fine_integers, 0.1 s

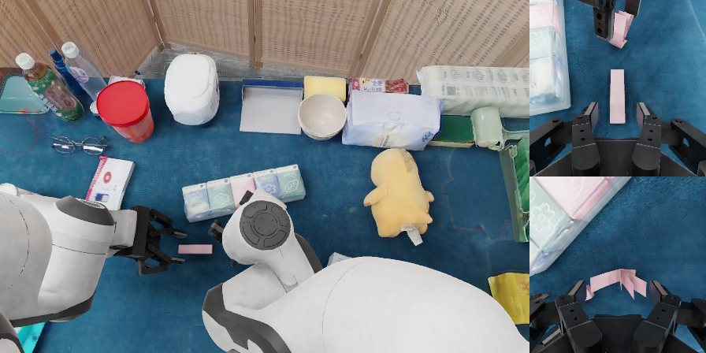R 390 80 51, 7 19 -98, -39 -90 -20, 72. L 380 212 30, 7 -64 -77, -100 -10 0, 45. Camera 241 8 873, 36 3 -93, 11 -99 1
39028,7999,5107,-28814,5905,-509,7178,38015,21151,3030,19166,-17362,7001,4493

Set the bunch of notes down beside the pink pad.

38375,6579,11916,-28793,5876,-593,7194,37682,23615,8446,19221,-17305,7061,4511
